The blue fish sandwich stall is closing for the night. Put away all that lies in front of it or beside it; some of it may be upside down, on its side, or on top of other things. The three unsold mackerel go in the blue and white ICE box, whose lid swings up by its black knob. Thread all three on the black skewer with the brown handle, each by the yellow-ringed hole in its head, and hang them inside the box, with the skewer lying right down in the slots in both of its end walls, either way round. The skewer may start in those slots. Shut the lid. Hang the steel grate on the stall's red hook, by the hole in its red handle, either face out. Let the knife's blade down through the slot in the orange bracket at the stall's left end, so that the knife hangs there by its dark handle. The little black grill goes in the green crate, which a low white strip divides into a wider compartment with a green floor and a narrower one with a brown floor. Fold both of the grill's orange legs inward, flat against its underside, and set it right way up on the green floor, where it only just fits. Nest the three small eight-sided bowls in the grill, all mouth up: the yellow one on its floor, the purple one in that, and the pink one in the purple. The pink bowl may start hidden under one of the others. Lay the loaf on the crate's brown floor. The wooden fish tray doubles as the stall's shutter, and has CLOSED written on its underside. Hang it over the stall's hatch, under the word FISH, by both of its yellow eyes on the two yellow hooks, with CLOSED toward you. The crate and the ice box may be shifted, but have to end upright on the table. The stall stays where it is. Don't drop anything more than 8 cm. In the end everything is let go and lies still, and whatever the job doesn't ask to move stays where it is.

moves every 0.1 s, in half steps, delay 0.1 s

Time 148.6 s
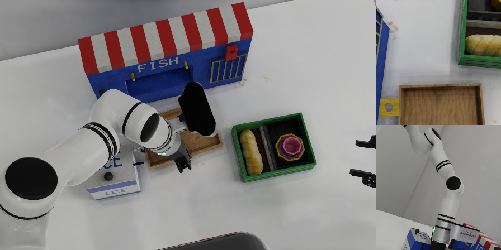C571 R567689303401501517515455588040e631644268 L500753321525597508532500405003e453642278

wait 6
L506474499
L511448498
L505436495517528498498
L496440489532552495498
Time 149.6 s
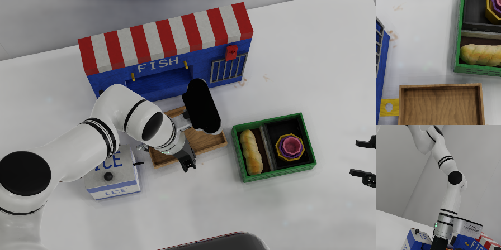C571 R567689303401501517515455588040e631644268 L503746320526596509529501404003e450638278

L490448481539566490498
L484454482543572489498
L479460477543572489498
L478458479543572489498
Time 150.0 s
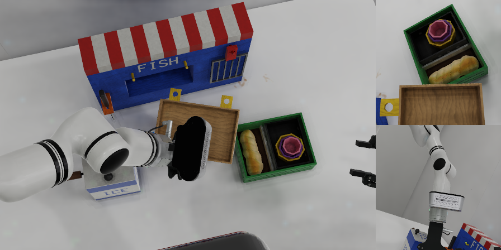C571 R567689303401501517515455588040e631644268 L503736316540589520478530407003e434632272

R475502501500500500484 L475466476537562490498
R475502503500500500484 L480480481520536492498
R467502503500498500490 L479482477522540493498
R435508508 L482470478535560491498
